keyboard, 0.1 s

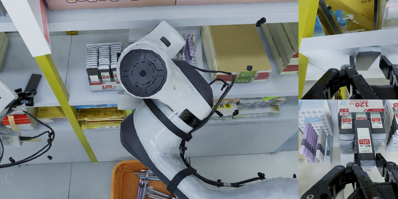R -10 540 469, -1 71 70, -100 0 -1, 32. L -391 703 458, 9 70 71, -99 0 12, 46. Camera 718, 0 85 52, 100 0 0

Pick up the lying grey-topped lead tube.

R> f5 w1 x32 L> a1 x40
